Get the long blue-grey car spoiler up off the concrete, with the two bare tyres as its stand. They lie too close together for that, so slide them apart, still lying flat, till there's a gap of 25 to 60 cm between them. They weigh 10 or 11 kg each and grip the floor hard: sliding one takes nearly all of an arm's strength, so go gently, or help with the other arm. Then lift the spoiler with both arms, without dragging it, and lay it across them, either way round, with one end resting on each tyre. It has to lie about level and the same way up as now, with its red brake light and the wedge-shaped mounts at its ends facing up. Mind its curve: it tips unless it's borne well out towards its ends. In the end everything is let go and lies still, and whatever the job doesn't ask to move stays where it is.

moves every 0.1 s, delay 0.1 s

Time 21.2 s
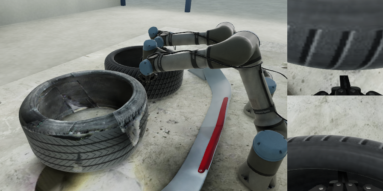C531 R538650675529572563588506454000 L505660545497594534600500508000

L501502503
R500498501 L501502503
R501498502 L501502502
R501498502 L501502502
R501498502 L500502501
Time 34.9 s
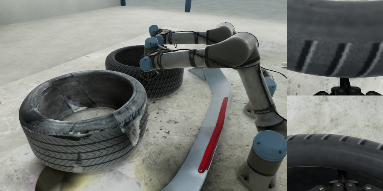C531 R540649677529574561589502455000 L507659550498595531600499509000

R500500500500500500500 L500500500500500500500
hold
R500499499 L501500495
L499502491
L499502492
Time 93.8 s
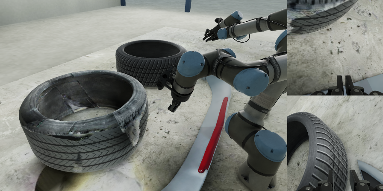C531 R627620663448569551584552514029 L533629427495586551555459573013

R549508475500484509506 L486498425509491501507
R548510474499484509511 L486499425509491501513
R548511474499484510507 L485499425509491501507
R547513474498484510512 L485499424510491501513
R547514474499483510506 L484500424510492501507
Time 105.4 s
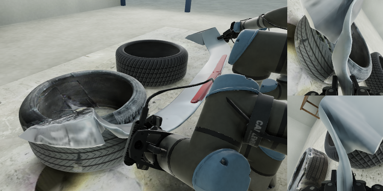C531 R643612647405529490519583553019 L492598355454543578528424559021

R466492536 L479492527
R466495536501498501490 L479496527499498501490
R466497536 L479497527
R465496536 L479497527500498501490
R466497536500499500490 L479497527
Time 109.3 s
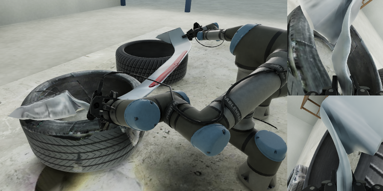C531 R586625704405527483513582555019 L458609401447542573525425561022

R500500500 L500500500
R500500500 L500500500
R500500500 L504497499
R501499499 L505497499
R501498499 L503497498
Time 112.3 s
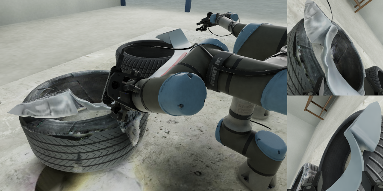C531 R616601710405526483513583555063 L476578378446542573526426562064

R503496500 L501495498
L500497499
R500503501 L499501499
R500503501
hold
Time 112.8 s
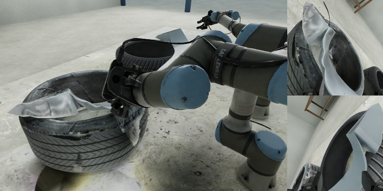C531 R616600710405526483513583555063 L476577378446542573526426562064

hold
hold
hold
hold
hold
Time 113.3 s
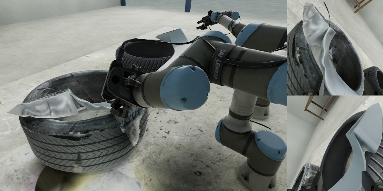C531 R616600710405526483513583555063 L476577377446542573526426561064

hold
hold
hold
hold
hold
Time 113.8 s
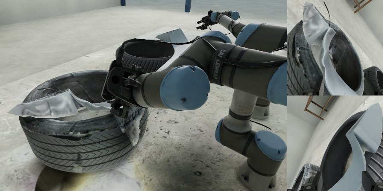C531 R616600710405526483513583555063 L476577377446542573526426561064

hold
hold
hold
hold
hold
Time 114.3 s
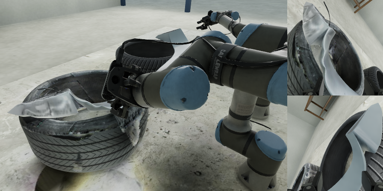C531 R616600710405526483513583555063 L476577377446542573526426561064

done
